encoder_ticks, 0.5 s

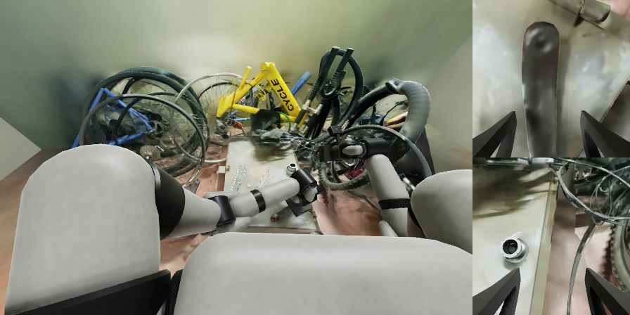R joints 1 34 12 -117 31 67 -7, 569 -326 447, 66 7 -74, 10 -100 -1, 56. L joints -13 -11 -63 -79 9 78 -1, 370 -185 313, 11 -20 -97, -91 -41 -1, 55. Torso joints 218. Base. Camera 66 64 935, 69 1 -72, 3 -100 0
2061,2432,2183,715,2398,2805,1968,56,1899,1922,1328,1152,2150,2939,2034,55,218,0,0,2048

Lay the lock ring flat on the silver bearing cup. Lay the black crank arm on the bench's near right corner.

2061,2432,2183,715,2398,2805,1968,56,1895,1929,1336,1099,2166,2989,2047,56,218,0,0,2048
